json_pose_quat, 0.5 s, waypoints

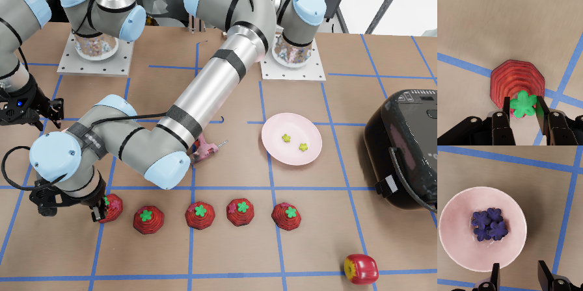R 417 -400 121, 0 0 -100, 18 -98 0, 43. L 616 -240 62, -7 -4 -100, -93 -35 8, 30. Camera 857 11 802, -49 7 -87, 2 100 7
{"right": {"position": [0.417, -0.400, 0.121], "rotation": [0.001, 0.996, 0.090, 0.000], "gripper": 0.043}, "left": {"position": [0.616, -0.240, 0.062], "rotation": [0.038, 0.820, -0.570, -0.016], "gripper": 0.030}}

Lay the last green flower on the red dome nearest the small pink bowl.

{"right": {"gripper": 0.044}, "left": {"position": [0.617, -0.240, 0.056], "rotation": [0.040, 0.821, -0.570, -0.015], "gripper": 0.000}}
